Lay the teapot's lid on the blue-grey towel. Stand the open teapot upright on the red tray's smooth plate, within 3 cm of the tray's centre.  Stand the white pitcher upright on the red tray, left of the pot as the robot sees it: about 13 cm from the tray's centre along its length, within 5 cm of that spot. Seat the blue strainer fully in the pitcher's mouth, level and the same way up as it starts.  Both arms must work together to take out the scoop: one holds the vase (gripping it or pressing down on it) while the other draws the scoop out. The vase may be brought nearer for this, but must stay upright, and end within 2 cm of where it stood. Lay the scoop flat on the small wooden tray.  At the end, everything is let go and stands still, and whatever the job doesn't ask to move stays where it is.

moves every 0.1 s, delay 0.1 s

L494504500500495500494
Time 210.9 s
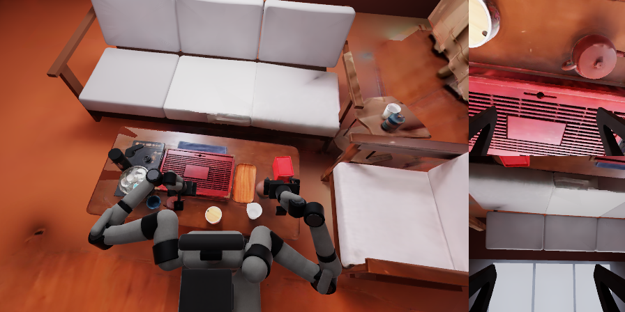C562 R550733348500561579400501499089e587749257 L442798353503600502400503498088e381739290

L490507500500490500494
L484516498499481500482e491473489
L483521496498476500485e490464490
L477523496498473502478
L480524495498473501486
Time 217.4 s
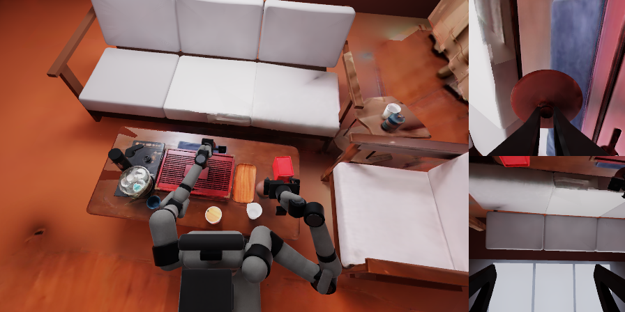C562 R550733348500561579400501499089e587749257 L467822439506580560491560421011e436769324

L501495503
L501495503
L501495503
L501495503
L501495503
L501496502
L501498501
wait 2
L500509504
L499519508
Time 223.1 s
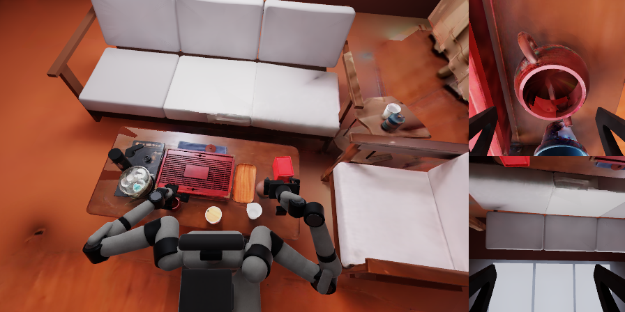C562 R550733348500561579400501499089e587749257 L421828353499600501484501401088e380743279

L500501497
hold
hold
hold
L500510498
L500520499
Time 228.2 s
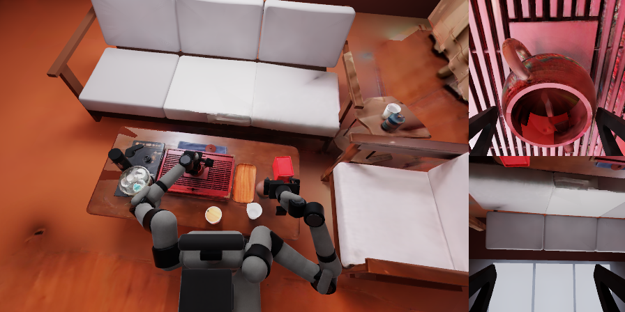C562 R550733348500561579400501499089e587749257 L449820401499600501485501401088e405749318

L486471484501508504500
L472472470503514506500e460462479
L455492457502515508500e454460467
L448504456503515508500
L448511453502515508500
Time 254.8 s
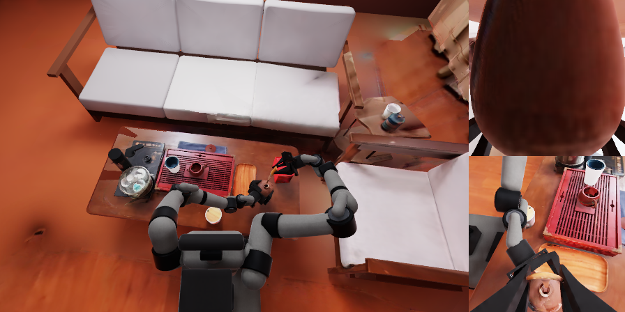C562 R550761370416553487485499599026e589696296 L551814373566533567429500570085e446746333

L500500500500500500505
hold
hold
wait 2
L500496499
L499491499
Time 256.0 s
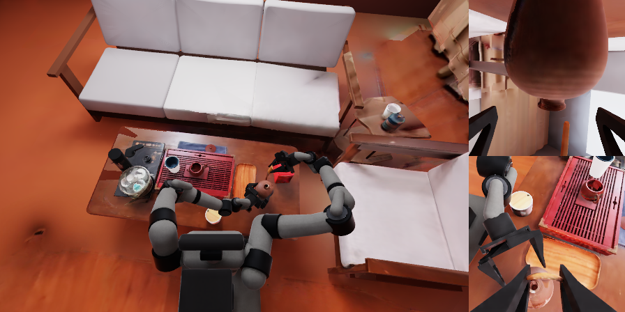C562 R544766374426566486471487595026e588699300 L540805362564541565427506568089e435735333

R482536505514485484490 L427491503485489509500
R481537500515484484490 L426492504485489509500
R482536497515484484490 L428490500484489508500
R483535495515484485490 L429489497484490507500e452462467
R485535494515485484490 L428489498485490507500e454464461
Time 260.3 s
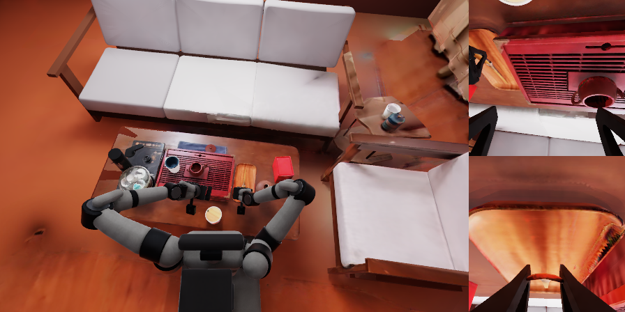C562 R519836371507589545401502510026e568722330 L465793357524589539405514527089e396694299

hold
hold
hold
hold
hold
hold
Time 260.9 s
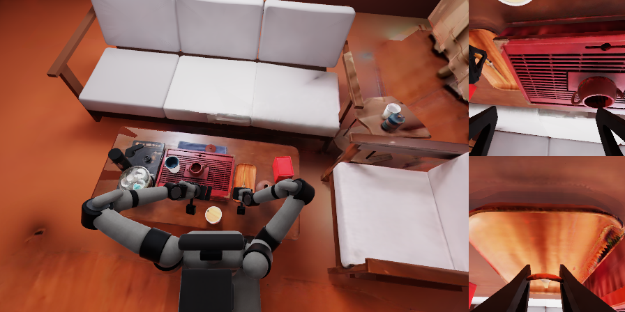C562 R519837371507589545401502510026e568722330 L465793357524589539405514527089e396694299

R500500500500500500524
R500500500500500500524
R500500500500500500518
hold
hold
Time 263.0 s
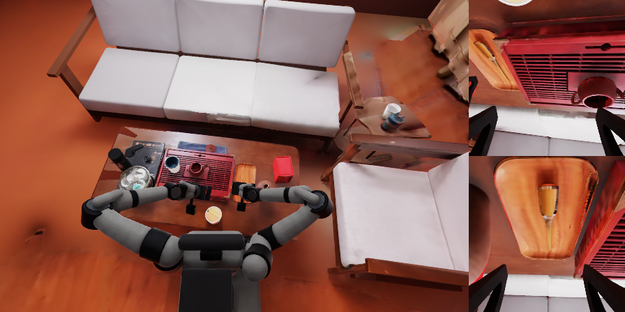C562 R519816370507589545401502512069e581717317 L465793357524589539405514527089e396694299

hold
hold
hold
hold
hold
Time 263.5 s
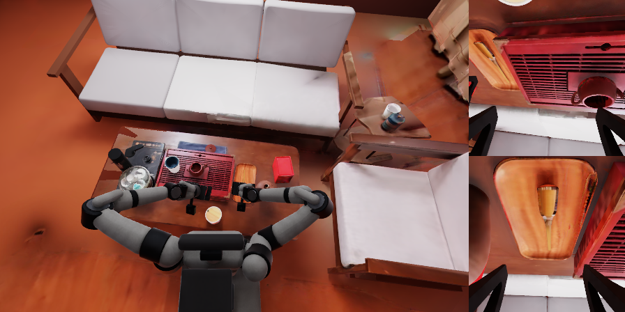C562 R518816369507589545401502511069e581717316 L465793357524589539405514527089e396694299

hold
hold
hold
hold
hold
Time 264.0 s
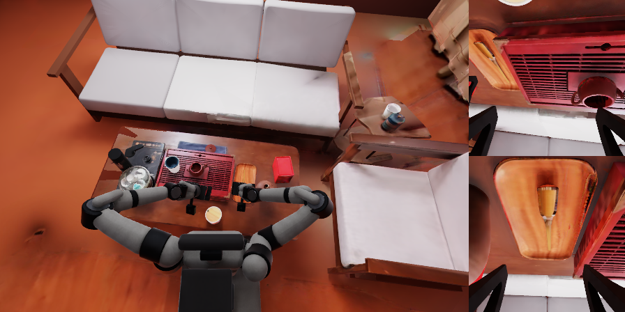C562 R518816369507589545401502511069e581717316 L465793357524589539405514527089e396694299

done
